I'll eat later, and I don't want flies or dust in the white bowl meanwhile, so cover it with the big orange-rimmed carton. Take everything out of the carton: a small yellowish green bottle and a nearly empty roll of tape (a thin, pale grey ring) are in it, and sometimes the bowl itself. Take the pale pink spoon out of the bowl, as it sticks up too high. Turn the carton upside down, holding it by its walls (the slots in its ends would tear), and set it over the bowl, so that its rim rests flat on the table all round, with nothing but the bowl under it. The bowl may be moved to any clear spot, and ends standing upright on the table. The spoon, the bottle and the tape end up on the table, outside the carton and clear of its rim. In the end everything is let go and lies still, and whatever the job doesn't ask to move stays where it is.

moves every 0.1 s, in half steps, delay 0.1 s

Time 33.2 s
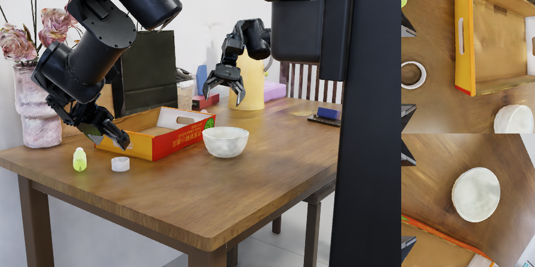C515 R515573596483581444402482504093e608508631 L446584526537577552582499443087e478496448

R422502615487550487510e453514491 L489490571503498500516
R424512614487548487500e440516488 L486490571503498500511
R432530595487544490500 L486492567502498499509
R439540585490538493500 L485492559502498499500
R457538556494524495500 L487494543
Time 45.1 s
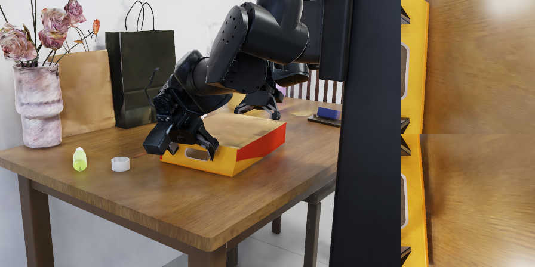C515 R542594591476588459583496444107e634519595 L498594523525589538414503551107e529511438

R492490466494494505500 L523490520506504495500
R492490466494494505500 L525490519506504495500
R495490471492494503500 L520490513506504495500
R500490477492492503500 L516490508506504495500
R507490492494492505500 L506490495506504495500
R516494508495494504500 L498492481505504496500
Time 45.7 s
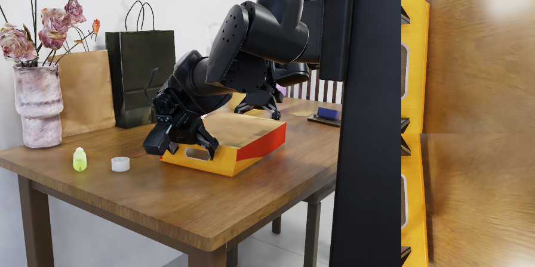C515 R542594591476587458583496445107e635519596 L499594523527588539414503552107e529510437

R523478523 L487476467
R528462539 L476462455
R528434546e535460542 L470434455
R531418547e539452548 L472416454
R526432538 L476430463
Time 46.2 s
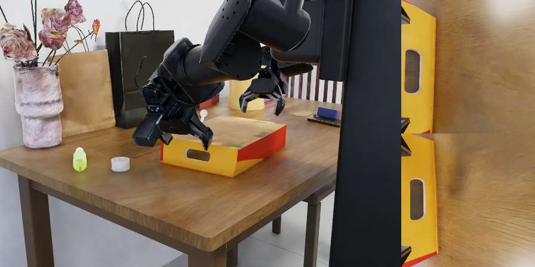C515 R547583597475586455584496446106e640514601 L495583515529587541415503553107e529504432

R520454525 L484452472
R513478510 L493476485
R506494505e505486516 L498492494
Re503490513
hold
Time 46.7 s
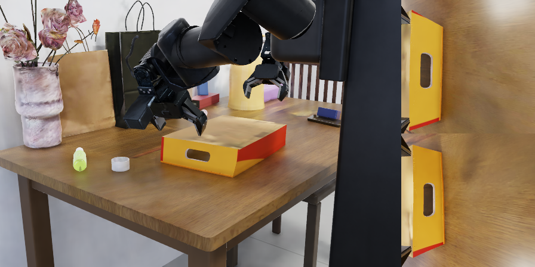C515 R550575602475586455584497446106e644508606 L492575511528587541415502553107e529499428

hold
hold
hold
hold
hold
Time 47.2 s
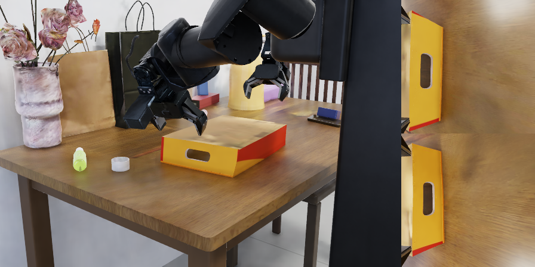C515 R550575602476586455585496447106e644508606 L492575511528587541415503553107e529499428

hold
hold
hold
hold
hold
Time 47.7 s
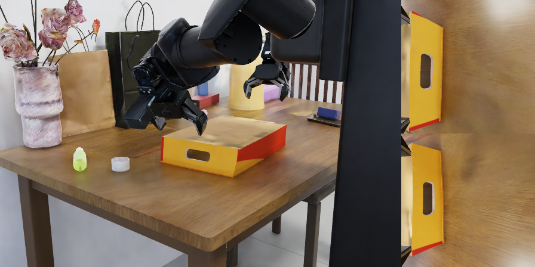C515 R550575602476586455585496447106e644508607 L492575511528587540415503553107e529499428

hold
hold
hold
hold
hold
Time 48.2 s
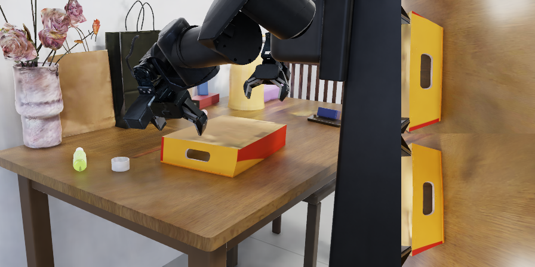C515 R550575602476586455585496447106e644508607 L492575511528587540415503553107e529499428

done
